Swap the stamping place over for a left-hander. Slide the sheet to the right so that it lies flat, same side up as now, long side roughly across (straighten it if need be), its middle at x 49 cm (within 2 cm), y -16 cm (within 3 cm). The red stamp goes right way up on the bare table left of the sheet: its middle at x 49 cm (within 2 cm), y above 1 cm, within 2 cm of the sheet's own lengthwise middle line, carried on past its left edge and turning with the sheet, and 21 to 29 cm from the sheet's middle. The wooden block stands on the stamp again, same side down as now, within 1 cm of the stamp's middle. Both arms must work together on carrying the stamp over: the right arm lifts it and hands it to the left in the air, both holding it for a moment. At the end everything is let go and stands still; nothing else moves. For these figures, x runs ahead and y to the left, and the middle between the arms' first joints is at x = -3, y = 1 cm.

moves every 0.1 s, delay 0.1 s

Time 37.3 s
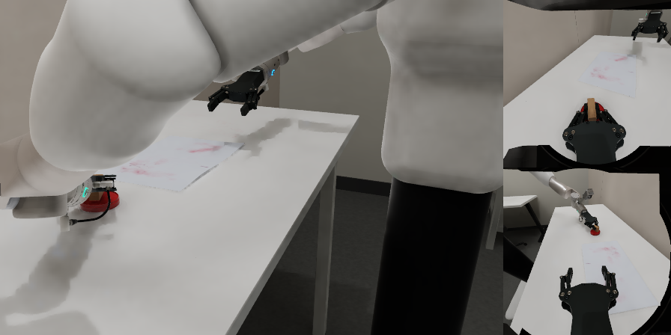C520 R487557497457537418411500546072e581496522 L434575438493537592600500508017e483505324

L501503498
L501504499
L501503499
L501502499
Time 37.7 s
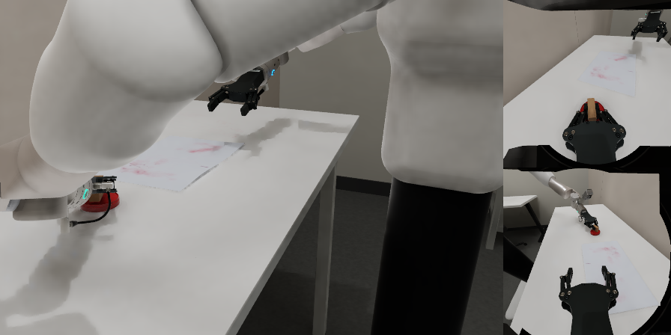C520 R487557497457537418411500546072e581496522 L434575437493537593600500508017e483505324

hold
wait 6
L500501500500500500540
L500501500500500500540
L500500500500500500540
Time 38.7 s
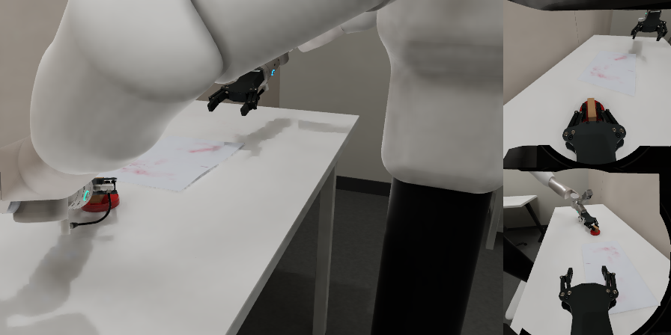C520 R487557497457537418411500546072e581496522 L434576437492537593600500508034e483505324

L501500501500500500528
L501500501500500500516
L501500501500500500507
hold
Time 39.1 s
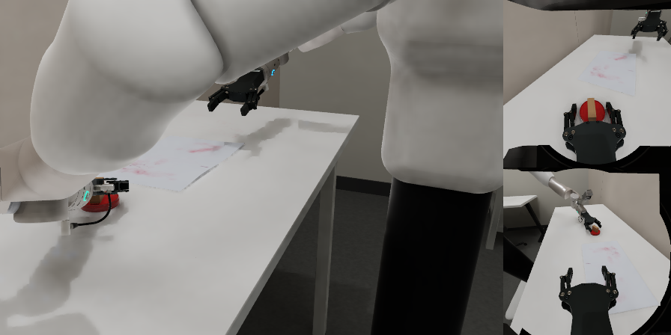C520 R487557497457537418411500546072e581496522 L434576437492537592600500508071e484505324

hold
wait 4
L500499498
L500499496
L500495490
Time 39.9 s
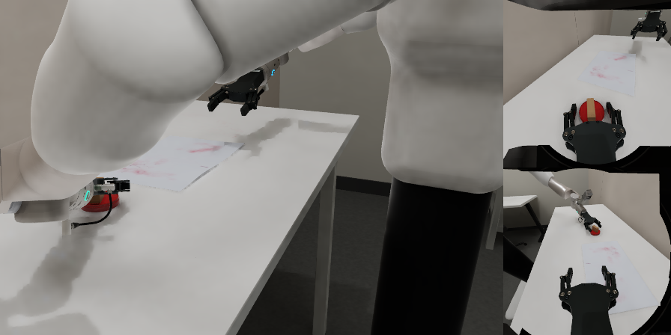C520 R487557497457537418411500546072e581496522 L435576437492537592600500508072e484505323

L501492486
L501486479
L501482475
L501481474
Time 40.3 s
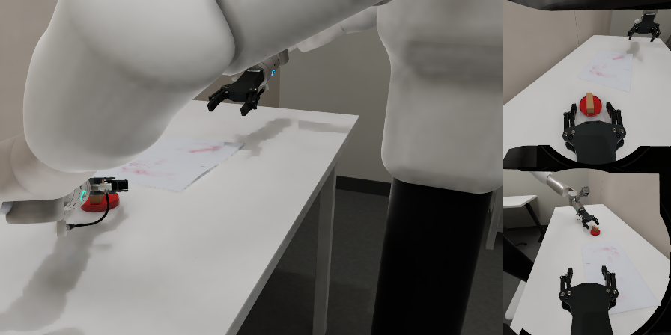C520 R487557497457537418411500546072e581496522 L436572430493538592600500508072e486502318

L501481477
L500485484
L499488490
L499493496
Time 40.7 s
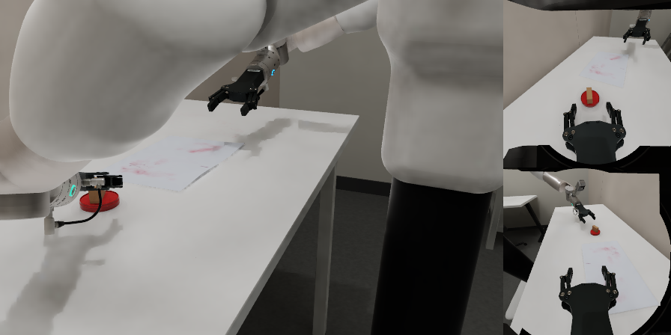C520 R487557497457537418411500546072e581496522 L436567422493538592600500508072e489498311

L498495499
L498496501
L498496501
L498497501
L498497501
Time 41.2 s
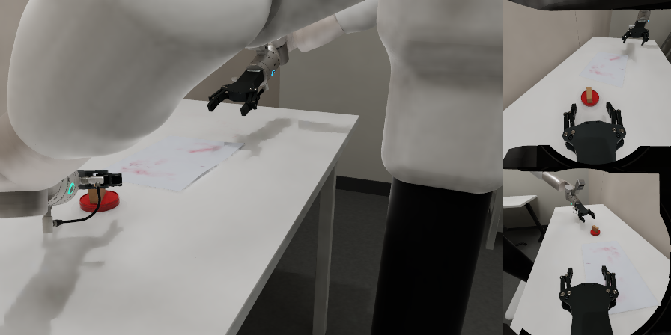C520 R487557497457537418411500546072e581496522 L436566421493538592600500508072e489497310

L499498500
L499498500
L499498500
L499498500
L499498500
L499498501
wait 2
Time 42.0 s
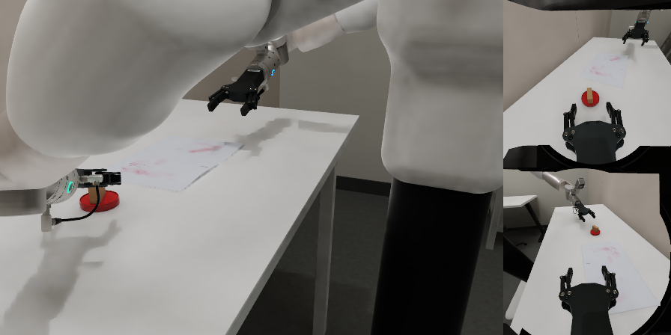C520 R487557497457537418411500546072e581496522 L436566421492537592600500508072e489497310

hold
hold
hold
hold
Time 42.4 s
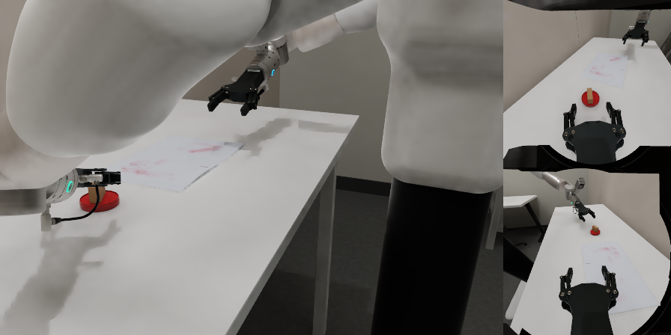C520 R487557497457537418411500546072e581496522 L436566421492537592600500508072e489497310

hold
hold
hold
hold
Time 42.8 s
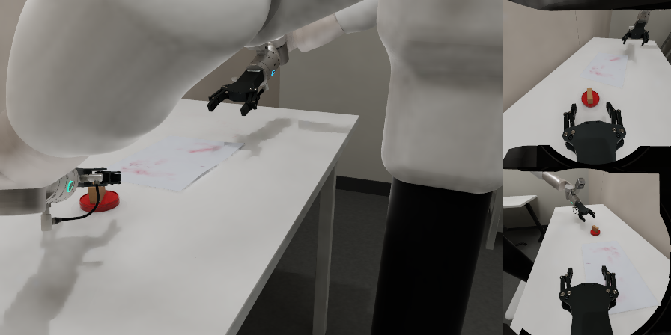C520 R487557497457537418411500546072e581496522 L436566421492537592600500508072e489497310

hold
hold
hold
hold
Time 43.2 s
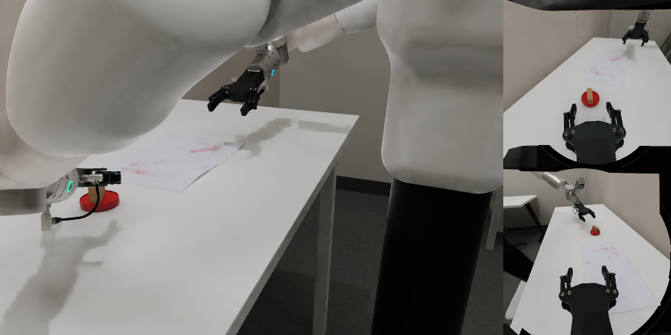C520 R487557497457537418411500546072e581496522 L436566421492537592600500508072e489497310

done
